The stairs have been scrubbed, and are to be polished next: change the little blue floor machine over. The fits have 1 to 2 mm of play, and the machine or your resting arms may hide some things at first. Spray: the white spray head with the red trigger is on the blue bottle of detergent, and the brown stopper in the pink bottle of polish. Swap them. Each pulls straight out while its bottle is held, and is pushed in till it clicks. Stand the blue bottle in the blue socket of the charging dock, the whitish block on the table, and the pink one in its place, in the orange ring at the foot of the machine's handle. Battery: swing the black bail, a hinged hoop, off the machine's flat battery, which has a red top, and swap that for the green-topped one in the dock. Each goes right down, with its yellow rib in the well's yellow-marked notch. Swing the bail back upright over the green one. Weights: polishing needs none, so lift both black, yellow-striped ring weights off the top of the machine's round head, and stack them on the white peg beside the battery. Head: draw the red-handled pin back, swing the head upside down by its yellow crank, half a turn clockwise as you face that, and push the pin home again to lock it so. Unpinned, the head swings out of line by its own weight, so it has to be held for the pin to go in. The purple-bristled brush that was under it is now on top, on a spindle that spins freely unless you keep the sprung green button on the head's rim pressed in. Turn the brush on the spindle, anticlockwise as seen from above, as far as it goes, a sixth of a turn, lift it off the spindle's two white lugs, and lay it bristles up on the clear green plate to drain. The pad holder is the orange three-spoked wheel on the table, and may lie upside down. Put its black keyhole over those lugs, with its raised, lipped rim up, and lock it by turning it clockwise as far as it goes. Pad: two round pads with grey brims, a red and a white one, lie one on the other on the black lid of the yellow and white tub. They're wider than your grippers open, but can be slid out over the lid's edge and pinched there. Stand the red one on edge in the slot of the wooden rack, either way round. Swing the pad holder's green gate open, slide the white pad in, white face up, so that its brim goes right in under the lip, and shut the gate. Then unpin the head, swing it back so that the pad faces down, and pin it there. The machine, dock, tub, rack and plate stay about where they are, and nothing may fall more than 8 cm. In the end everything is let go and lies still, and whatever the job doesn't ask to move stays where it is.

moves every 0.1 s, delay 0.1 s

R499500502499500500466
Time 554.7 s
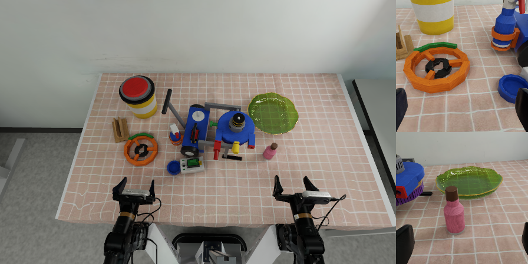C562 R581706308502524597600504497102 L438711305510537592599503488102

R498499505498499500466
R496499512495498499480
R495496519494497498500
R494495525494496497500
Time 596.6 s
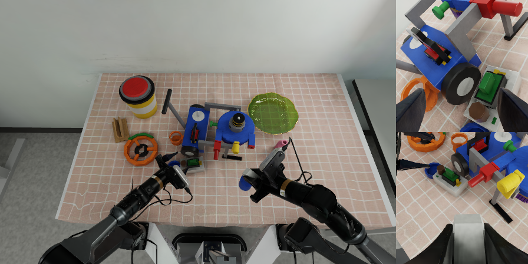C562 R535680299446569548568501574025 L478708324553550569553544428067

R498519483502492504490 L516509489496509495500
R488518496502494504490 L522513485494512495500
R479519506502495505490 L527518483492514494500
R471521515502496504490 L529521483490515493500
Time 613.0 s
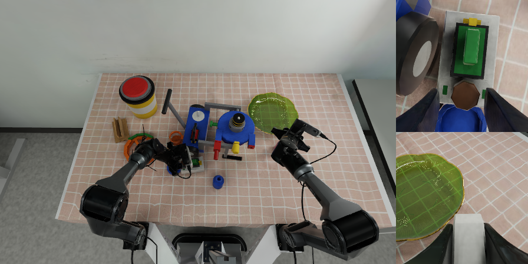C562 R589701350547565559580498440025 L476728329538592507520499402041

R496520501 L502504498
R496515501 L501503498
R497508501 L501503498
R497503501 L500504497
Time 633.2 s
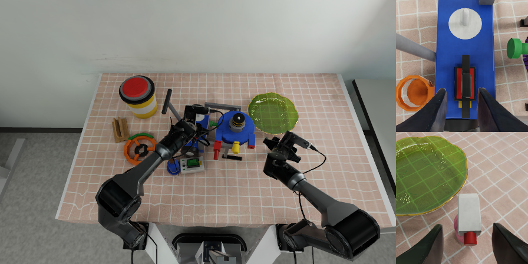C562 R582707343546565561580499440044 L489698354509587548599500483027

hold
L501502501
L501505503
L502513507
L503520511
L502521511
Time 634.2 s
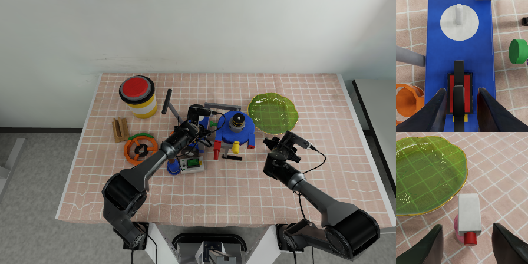C562 R582707343546565561580499440044 L491706357509587548598500482027

L496500503
L494500503
L492500503
L487500503
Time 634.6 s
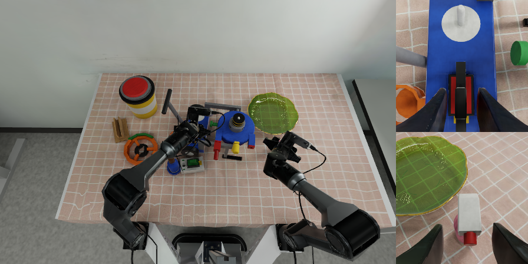C562 R582707343546565561580499440044 L491706358509587548598500482027

L482500503
L479501503
L478501503
L478505502
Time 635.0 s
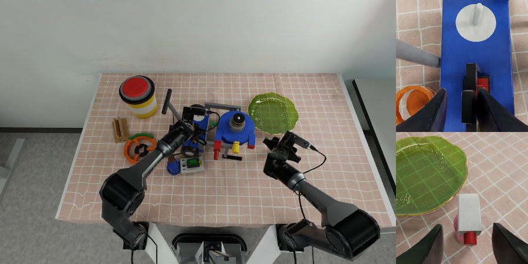C562 R582707343546565561580499440044 L485708359508587548599501483027

L479508502
L484508502
L489506501
L494501500
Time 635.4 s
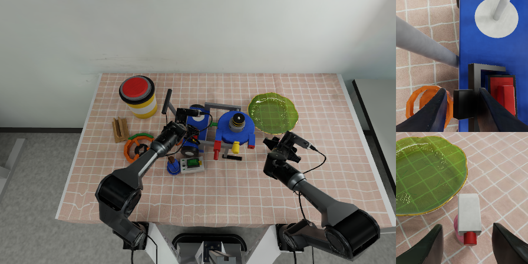C562 R582707343546565561580499440044 L480711360508587548598500483027

L495501500
L495501500
L495501500
L495497500
L494493499
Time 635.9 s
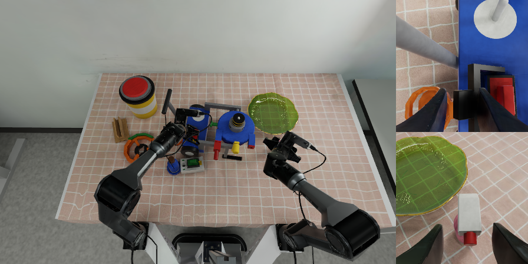C562 R582707343546565561580499440044 L480711360510587549598499482027

L496484499
L498474498
L510465493
L524459488
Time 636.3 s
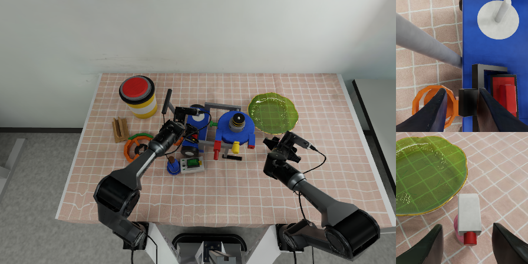C562 R582707343546565561580499440044 L478707360508588548599500483027

L528474486
L525490486
L518501489
L512502492
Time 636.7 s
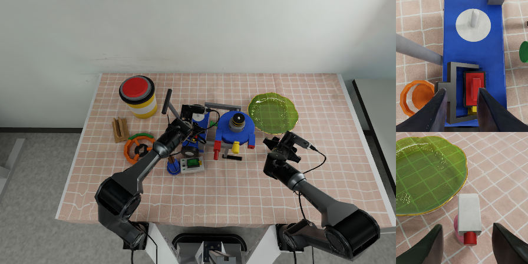C562 R582707343546565561580499440044 L487701356509587548598499483027

L508506494
L505508496
L505508497
L506508498
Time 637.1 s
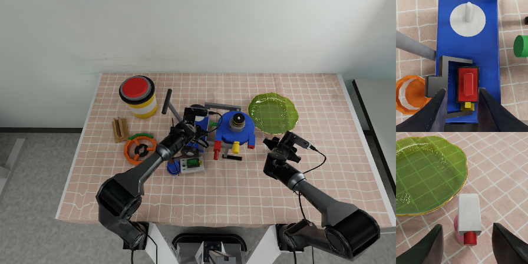C562 R582707343546565561580499440044 L488703355508587548599500483027

L506508498
L506509498
L505507498
L505504498
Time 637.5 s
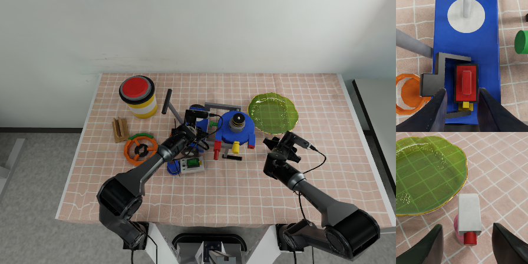C562 R582707343546565561580499440044 L489705354508587548599500483027

L504502499
L503501499
L503501499
L503501499
L503500500
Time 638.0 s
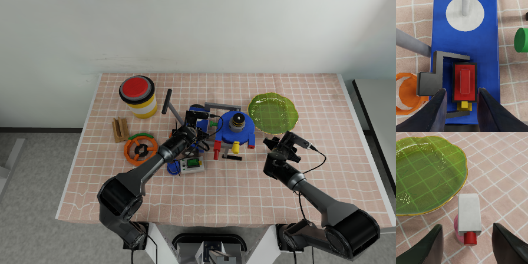C562 R582707343546565561580499440044 L489706354508587548599500483027

hold
hold
hold
hold
